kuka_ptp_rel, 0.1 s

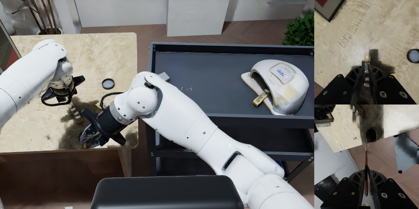R joints -45 -86 36 -75 157 25 -70, 365 211 130, -19 71 -68, -35 -70 -63, 4. L joints 13 -53 5 -56 -150 28 61, 569 314 66, 21 15 -97, 57 -82 0, 8. Camera 4 12 832, 58 -2 -82, -2 -100 1

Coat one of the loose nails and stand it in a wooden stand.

R: GRIP(0.0)
L: PTP_REL {A1 0.29, A2 -1.52, A3 0.17, A4 3.28, A5 0.50, A6 1.36, A7 -1.27}
L: GRIP(1.3)
